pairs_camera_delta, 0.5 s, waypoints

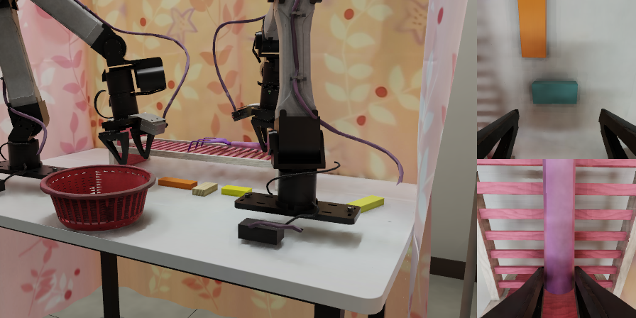R 69 -33 1066, -9 96 25, 38 -20 90, 27. L -237 -5 1023, 15 98 15, -42 20 -89, 76. Camera 269, 1 -98 -20

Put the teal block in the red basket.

R: position x=-11 y=+8 z=+3 rotation rx=+0.6 ry=-1.5 rz=+3.1 grip=+18 | L: position x=+4 y=+20 z=+7 rotation rx=-1.4 ry=+1.3 rz=-1.3 grip=+1
